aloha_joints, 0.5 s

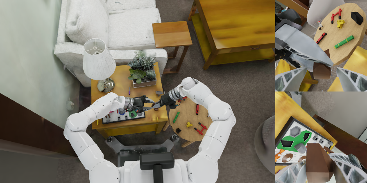R joints -2 -53 -37 -61 -87 -28 -60, 440 -78 205, -17 75 -64, -61 43 66, 34. L joints 9 -53 31 -77 -6 -40 -3, 439 -61 212, 1 -88 -47, -52 40 -75, 43. Camera 17 59 1433, 40 -2 -92, -7 -100 -1
[0.158, -0.923, 0.543, -1.335, -0.110, -0.697, -0.061, 0.40, -0.035, -0.934, -0.649, -1.071, -1.521, -0.483, -1.051, 0.31]

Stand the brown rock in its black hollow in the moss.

[0.171, -0.946, 0.540, -1.319, -0.111, -0.690, -0.057, 0.12, -0.035, -0.934, -0.649, -1.071, -1.521, -0.483, -1.051, 0.22]
